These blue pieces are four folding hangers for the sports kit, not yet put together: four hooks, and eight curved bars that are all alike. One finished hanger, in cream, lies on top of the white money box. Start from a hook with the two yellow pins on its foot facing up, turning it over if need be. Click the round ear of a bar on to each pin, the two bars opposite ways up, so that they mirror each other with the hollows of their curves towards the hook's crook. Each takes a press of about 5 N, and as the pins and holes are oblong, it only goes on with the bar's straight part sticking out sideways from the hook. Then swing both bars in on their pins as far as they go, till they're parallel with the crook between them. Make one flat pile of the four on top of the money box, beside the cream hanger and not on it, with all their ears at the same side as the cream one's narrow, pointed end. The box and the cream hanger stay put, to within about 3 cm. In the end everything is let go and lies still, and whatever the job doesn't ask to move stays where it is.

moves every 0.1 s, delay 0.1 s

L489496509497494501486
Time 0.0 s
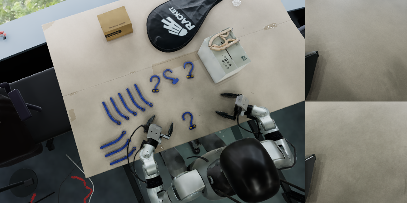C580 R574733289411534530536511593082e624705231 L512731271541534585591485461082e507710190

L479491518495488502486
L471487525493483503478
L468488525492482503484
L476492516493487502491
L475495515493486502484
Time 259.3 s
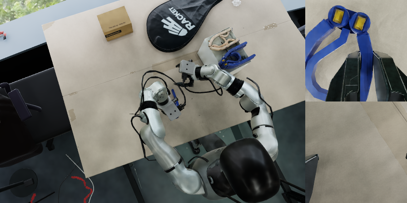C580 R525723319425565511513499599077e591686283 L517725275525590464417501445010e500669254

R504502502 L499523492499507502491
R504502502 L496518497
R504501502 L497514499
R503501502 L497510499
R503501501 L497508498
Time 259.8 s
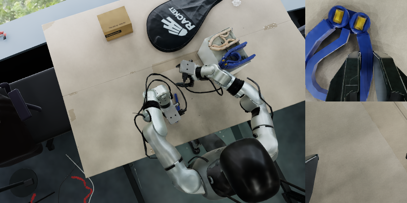C580 R525723319425565510514500599077e592687283 L518733273521590461412500452010e502673256

R502501501 L497505498499500501514
L498504498499500501509
L498503498499500500506
L498502497
L499502497
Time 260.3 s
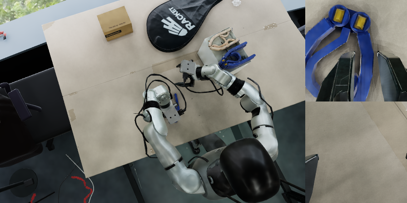C580 R525723319425565510514500599077e592687283 L517734273521590462412500452019e502675256

L499502498
L499502498
L499501499
L500495500
L500491500
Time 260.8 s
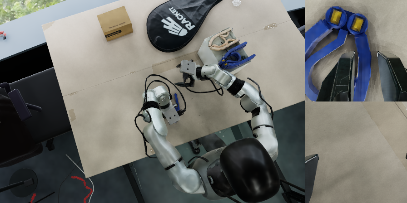C580 R526723319425565510514500599077e592687283 L517734273521590461412500452019e502675256

R497498487500496498482 L500483500
R495495474500493496482 L500479500
R492495462500490494472 L494480495
R492499457500489492481 L488484490
R492500462500490493489 L486489488
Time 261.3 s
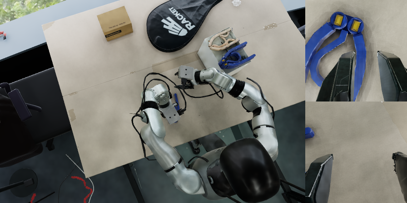C580 R524722310427568504506501600047e593686283 L516727272522590462412500452019e500669254

R493502463501490493480 L482489486
R492505461501489493481 L476489483
R491506460500489493490 L475489482
R492507465501490493500 L474491481499502502500
R494508471501492494500 L475493481499503501500
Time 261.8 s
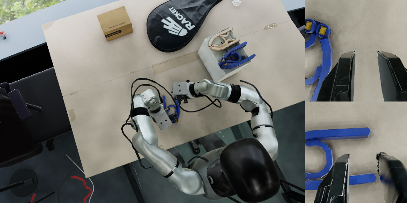C580 R521723294435575494491500600023e590686283 L507722266523590462413501451019e493665248

R495508475501493495500 L476495482
R496507481500495496500 L481496486
R498504488500497498500 L484499488
R499502495 L486500490
R499500498 L488501492
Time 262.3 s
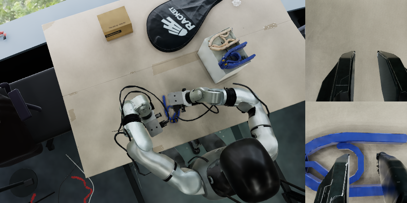C580 R519726286440579489484501599023e587687283 L499719260522590461412501453019e490663243

L490502493
L491502494
L491501494
L491501494
L493501494
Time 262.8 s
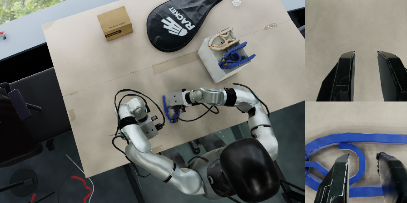C580 R519726285440579489483501599023e587687283 L495720258521590461412500453019e488664242

L495501496
L497501497
L498501498
L499502498
L499502498
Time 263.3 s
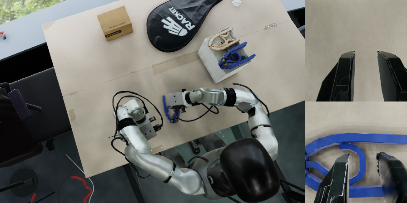C580 R519726285440579489483501599023e587687283 L494719257521590461412501453019e488664241

L499501498
hold
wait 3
R500511501
R500522502
R500525503
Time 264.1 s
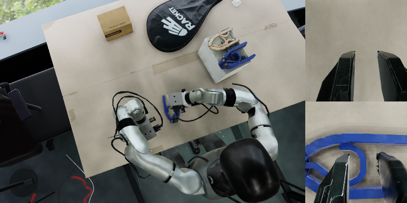C580 R519727285440579489483501599023e587687283 L493720257521589461412500453019e488665241

R501522502
R501514501500501500495
R501509500500501500495
R500504500500500500489
R500502500500500500491
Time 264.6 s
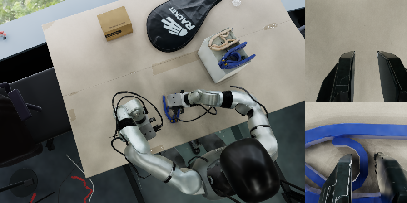C580 R519734286440579489484501599017e587691281 L493720257521589461412500453019e488664241

R501501500500500500495
hold
hold
hold
R501501500500500499490
R501501500500500499490
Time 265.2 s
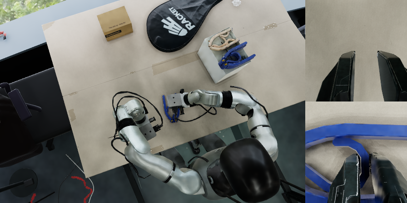C580 R519734286439579489484501599009e587691281 L493720257521589461412500453019e488664241

R501501501500500499494
R501501501500500500494
R501501501500500500494
R501500501
R501499501
R501487500
R500474500
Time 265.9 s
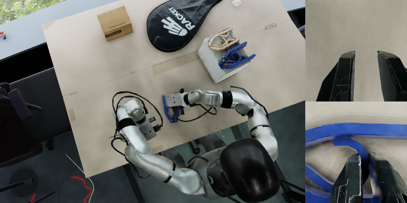C580 R519734286440579489484501599008e587690281 L493720257521589461412500453019e488664241

R500464509500504500494
R500460517501507501494
R504457527501512500494
R505452531501515500494
R506449534500517500494
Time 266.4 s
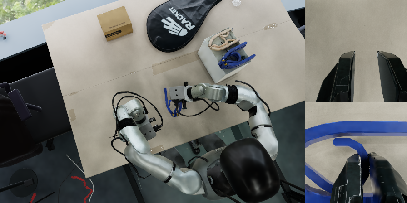C580 R521720293441581497493499600008e587683284 L493720257521589461412500453019e488664241

R509449536500519500494
R514450535500520500494
R516451534500521500494
R521455532500522500494
R524459530499522501494
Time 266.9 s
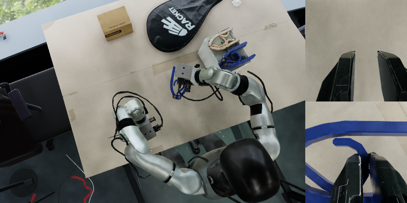C580 R526699308444582515522497597008e585670286 L493720257521589461412500453019e488664241

R530464527499522501494
R534468526499522501494
R535476519499520501494
R534483515499518501494
R526488509498512502494
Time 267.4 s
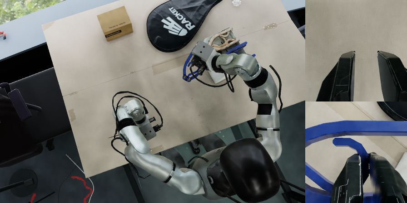C580 R541685320453581534553496585008e589659285 L493720257521589461412500453019e488664241

R526489508499511502494
R531491510500513502494
R533491510500513502494
R533493508499513502494
R536497508499513502494
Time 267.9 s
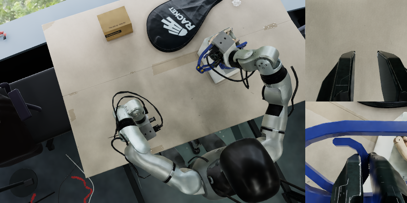C580 R555681325459581543570497572008e598656283 L493720257521589461412500453019e488664241

R536497507499512502494
R536499507500512502494
R533499507501511502494e522496489
R528501506500509502494e520496489
R522500505501507502494
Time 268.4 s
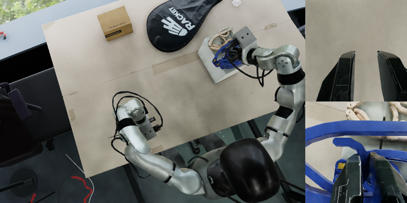C580 R573681329468580550582498557008e607655280 L493720257521589461412500453019e488664241

R515501504500505502494
R515499504501506502494
R513500503500505502494
R510500503500504502494
R508500502500503502494
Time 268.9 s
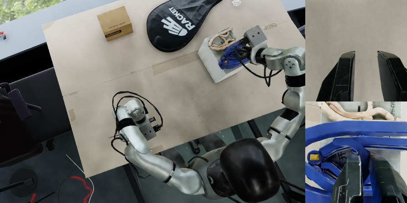C580 R580682330471580552587499550008e612655277 L493720257521589461412500453019e488664241

R508499503501503501494
R508499503501503502494
R507499503501503502494
R506499503501503502494
R503498502
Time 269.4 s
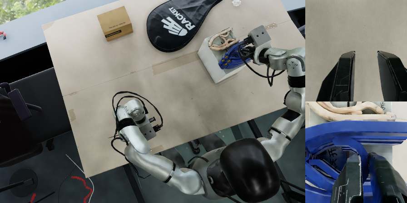C580 R584682330473580553588499547008e614655276 L493720257521589461412500453019e488664241

R500498502e502496497
R499498501e501496497
R499498501
R498500501
R499498501
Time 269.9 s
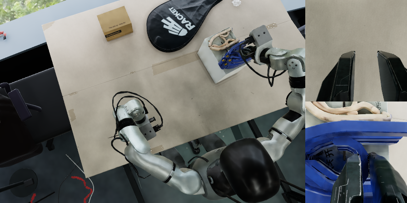C580 R585682331473580554589499546008e614654276 L493720257521589461412500453019e488664241

R499498501
hold
hold
hold
hold
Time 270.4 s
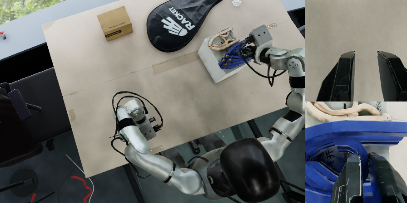C580 R584682331473579554589499545008e614654276 L493720257521589461412500453019e488664241

R500506500
R500512499
R500515499
R499512499
R499508500
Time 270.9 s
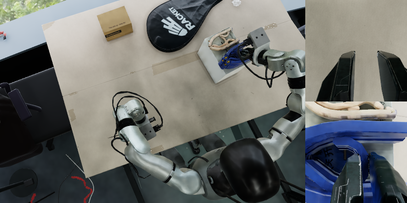C580 R584686331473580553589500546008e616656275 L493720257521589461412500453019e488664241

R500505500
R500502501
R500501501
R501501501501500500514
R501501500500500500508
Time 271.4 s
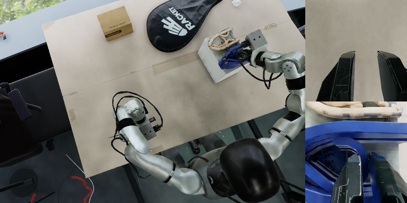C580 R584689331472580554589500546008e617659276 L493720257521589461412500453019e488664241

R502500500500501500505
R502500500
R502500500
hold
hold
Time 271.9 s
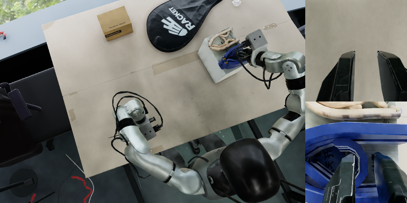C580 R584688331472579554589500546015e617659276 L493720257521589461412500453019e488664241

hold
R501496500
R501492500
R500482500
R500475500
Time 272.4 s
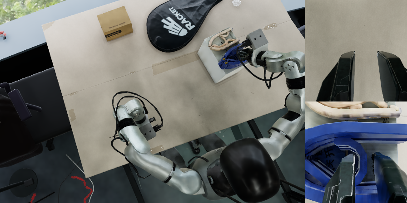C580 R584687331472579554589501546015e616658276 L493720257521589461412500453019e488664241

R501473500
R504476499
R504477499
R505477500499501498500
R506488501498501497500
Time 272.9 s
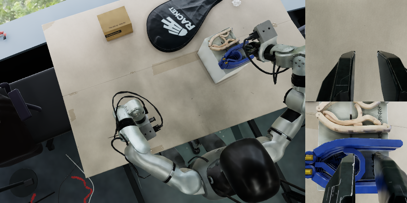C580 R583673331469578555588502547015e611651276 L493720257521589461412500453019e488664241

R506500501498502496500
R506506501498502497500
R501503500
hold
hold
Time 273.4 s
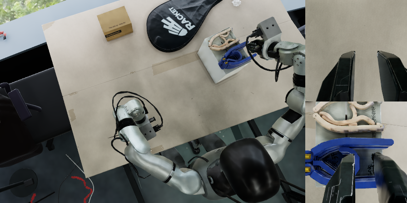C580 R584671331472579554589500545015e609647275 L493720257521589461412500453019e488664241

hold
hold
hold
hold
hold
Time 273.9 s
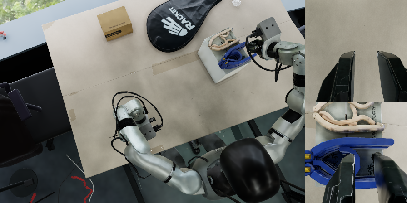C580 R584671331472579554589500545015e609647275 L493720257521589461412500453019e488664241

hold
hold
hold
hold
hold
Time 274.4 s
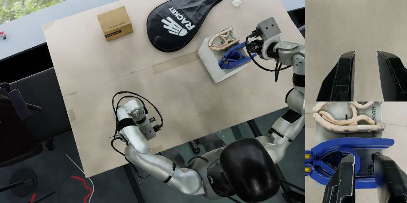C580 R584671331472579554589500545015e609647275 L493720257521589461412500453019e488664241

hold
hold
hold
hold
hold
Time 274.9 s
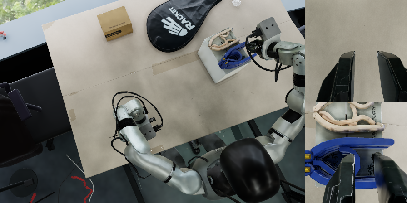C580 R584671331472579554589500545015e609647275 L493720257521589461412500453019e488664241

done
